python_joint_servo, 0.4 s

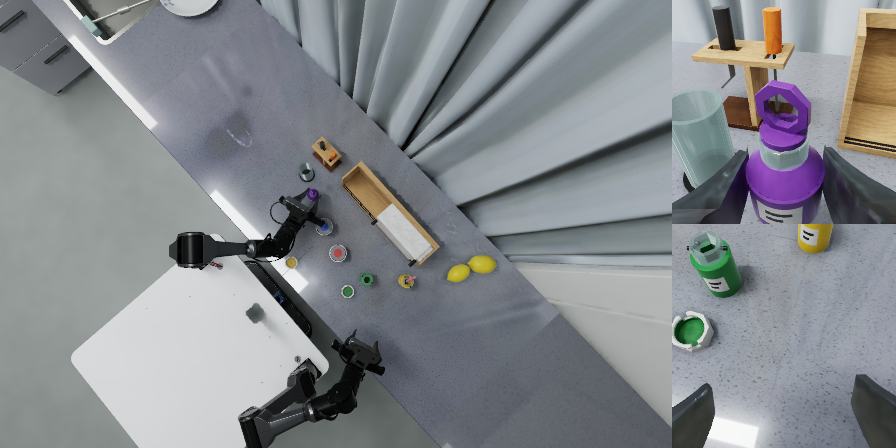R joints -22 59 -50 33 57 -49, 261 -298 140, 63 22 -74, 33 -95 0, 69. L joints -39 103 -59 -83 -53 50, 443 160 82, 91 28 -30, 30 -95 1, 40. Camera 358 -55 1299, 6 7 -100, 75 -66 0
right.servo_j([-0.381, 1.034, -0.877, 0.573, 0.987, -0.856])
right.gripper.move(0.069)
left.servo_j([-0.680, 1.805, -1.034, -1.441, -0.931, 0.867])
left.gripper.move(0.040)

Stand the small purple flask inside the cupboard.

right.gripper.move(0.070)
left.servo_j([-0.702, 1.966, -1.306, -1.541, -0.921, 1.036])
left.gripper.move(0.000)
